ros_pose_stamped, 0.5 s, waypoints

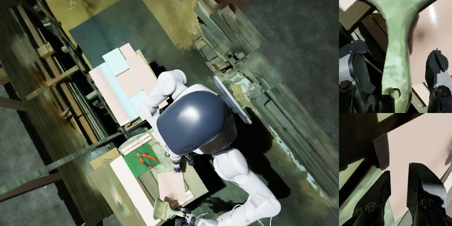R 248 222 53, 28 66 -70, 40 58 71, 16. L 380 420 186, 53 -41 -74, -64 -77 -3, 55. Camera 175 -4 1297, -9 -14 -99, -84 55 0
right_pose: {position: {x: 0.2481, y: 0.2222, z: 0.0533}, orientation: {x: 0.250, y: 0.886, z: 0.386, w: 0.051}}
right_gripper: {position: 0.0165}
left_pose: {position: {x: 0.3797, y: 0.4196, z: 0.1862}, orientation: {x: 0.876, y: -0.322, z: 0.343, w: 0.106}}
left_gripper: {position: 0.0552}

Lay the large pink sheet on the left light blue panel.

right_pose: {position: {x: 0.2275, y: 0.2281, z: 0.0560}, orientation: {x: 0.175, y: 0.904, z: 0.383, w: 0.076}}
right_gripper: {position: 0.0168}
left_pose: {position: {x: 0.3796, y: 0.4196, z: 0.1861}, orientation: {x: 0.876, y: -0.322, z: 0.343, w: 0.106}}
left_gripper: {position: 0.0140}
